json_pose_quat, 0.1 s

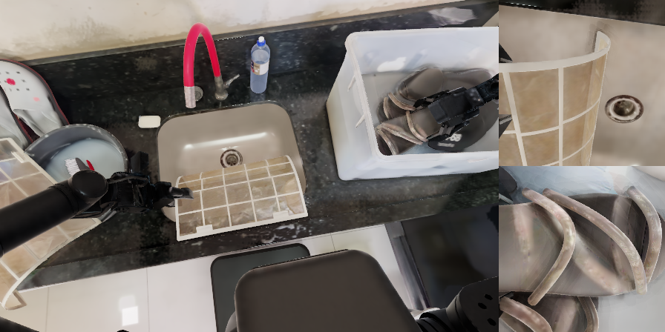R 407 -490 152, 6 18 -98, 97 22 10, 81. L 345 230 -8, -3 -55 -84, 16 -83 53, 50. Camera 174 47 775, 30 -5 -95, -17 -99 0
{"right": {"position": [0.407, -0.490, 0.152], "rotation": [0.031, -0.616, -0.782, -0.089], "gripper": 0.081}, "left": {"position": [0.345, 0.230, -0.008], "rotation": [0.282, 0.956, 0.075, -0.038], "gripper": 0.050}}

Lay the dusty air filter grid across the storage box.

{"right": {"position": [0.408, -0.492, 0.189], "rotation": [0.029, -0.619, -0.779, -0.097], "gripper": 0.040}, "left": {"position": [0.343, 0.231, 0.007], "rotation": [0.290, 0.953, 0.078, -0.037], "gripper": 0.036}}
